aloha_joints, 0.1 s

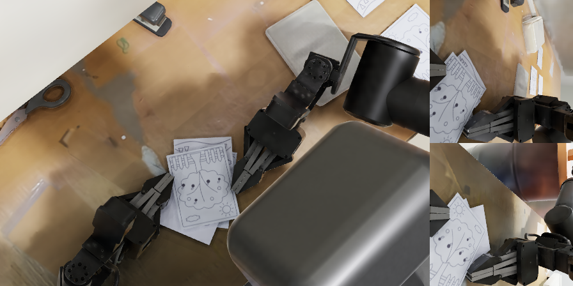R joints 19 -30 15 -114 3 -2 75, 201 -49 18, -19 89 -41, 98 21 0, 1. L joints 15 41 -23 -118 9 9 -42, 277 43 18, 20 -89 -42, -98 -22 -1, 1. Camera 90 102 1043, 18 -15 -97, -66 -75 0
[0.270, 0.715, -0.402, -2.068, 0.148, 0.166, -0.730, 0.01, 0.325, -0.520, 0.267, -1.983, 0.052, -0.036, 1.318, 0.01]

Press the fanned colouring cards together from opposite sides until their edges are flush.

[0.274, 0.715, -0.405, -2.069, 0.153, 0.163, -0.735, 0.02, 0.323, -0.518, 0.266, -1.980, 0.047, -0.041, 1.320, 0.02]
